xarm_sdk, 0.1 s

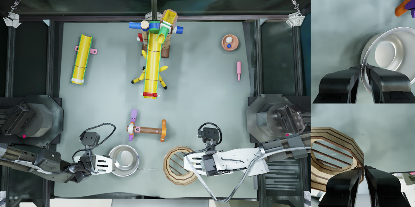R -168 -162 115, -26 2 -97, -11 -99 0, 3. L -157 176 41, 1 -33 -94, 0 -94 33, 4. Camera 3 -2 854, 7 0 -100, 0 -100 0
right.set_servo_cartesian([-168.4, -161.5, 114.5, 179.8, 15.0, -6.2])
right.set_gripper_position(39)
left.set_servo_cartesian([-157.2, 176.4, 41.4, 160.5, -0.4, 0.3])
left.set_gripper_position(63)

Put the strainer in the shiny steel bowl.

right.set_servo_cartesian([-168.5, -161.6, 114.6, 179.9, 15.0, -6.2])
right.set_gripper_position(0)
left.set_servo_cartesian([-160.3, 152.8, 42.4, 160.1, 0.0, 0.5])
left.set_gripper_position(0)
